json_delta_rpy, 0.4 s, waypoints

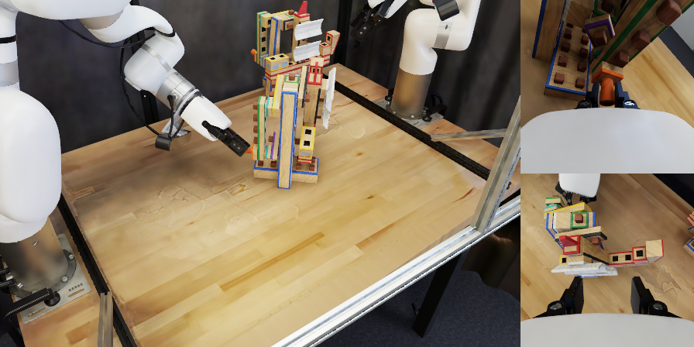R -73 -187 357, 35 36 -86, 71 -70 -1, 48. L 20 55 93, -75 -40 -52, -64 62 45, 18. Camera -679 499 700, 63 -45 -64, -58 -82 0

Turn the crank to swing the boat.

{"right": {"position": {"x": 0.1, "y": 0.1, "z": 0.1}, "grip": 0.55}, "left": {"position": {"x": 23.9, "y": -22.9, "z": -7.4}, "rotation": {"roll": -8.4, "pitch": -9.0, "yaw": 0.6}, "grip": 0.15}}
